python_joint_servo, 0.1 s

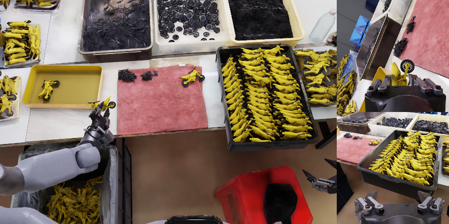R joints -132 50 108 122 50 -35 -55, 295 -447 207, 74 31 -59, 39 -92 0, 90. L joints 136 30 -61 -107 -49 13 -41, 610 306 86, 91 -7 -40, -39 -42 -82, 36. Camera 21 28 1145, 46 1 -89, -2 -100 -2
right.servo_j([-2.296, 0.876, 1.892, 2.129, 0.871, -0.606, -0.963])
right.gripper.move(0.090)
left.servo_j([2.375, 0.516, -1.069, -1.871, -0.861, 0.232, -0.713])
left.gripper.move(0.036)

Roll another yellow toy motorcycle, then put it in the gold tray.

left.servo_j([2.315, 0.503, -1.105, -1.828, -0.983, 0.266, -0.594])
left.gripper.move(0.000)
